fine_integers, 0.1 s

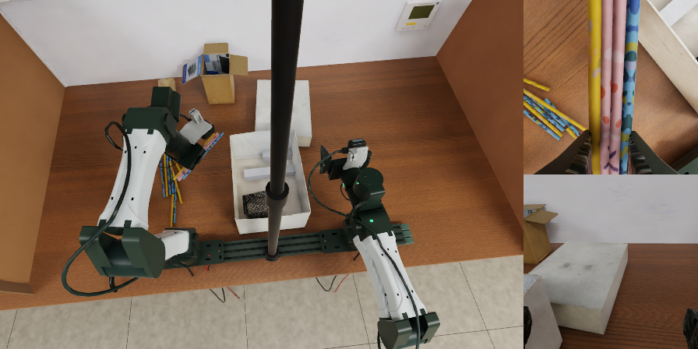R 240 -217 188, 99 12 -8, 12 -99 -5, 93. L 221 195 224, 22 -17 -96, -66 -75 -2, 25. Camera -190 34 890, 46 -3 -89, -9 -100 -2
23952,-21747,18806,-22251,-733,-20460,9340,22107,19518,22442,28340,-10671,4132,2471

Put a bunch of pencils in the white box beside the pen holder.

23954,-21749,18816,-22247,-729,-20465,9340,21763,15647,21932,27174,-13180,3743,1828
